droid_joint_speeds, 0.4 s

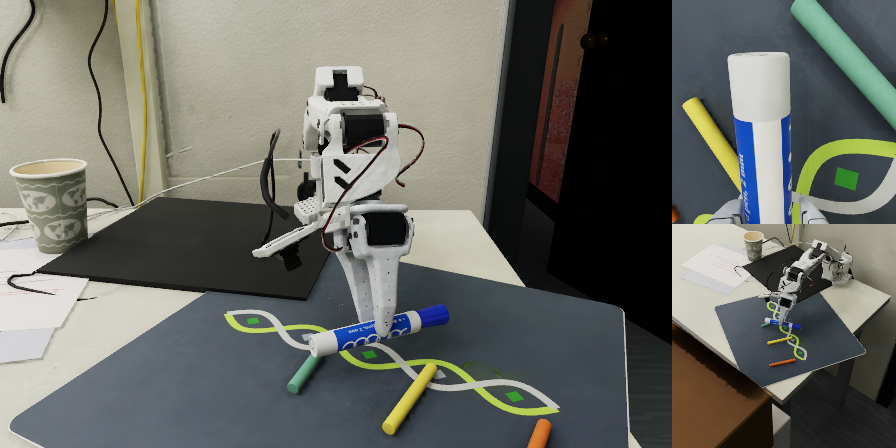R joints -17 48 -46 62 19, 325 104 51, 43 15 -89, -74 -51 -44, 16. Camera 679 135 265, -92 -17 -36, -18 98 1

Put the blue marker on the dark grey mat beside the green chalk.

[0.34, -0.09, -0.07, 0.33, 0.40, 1.00]
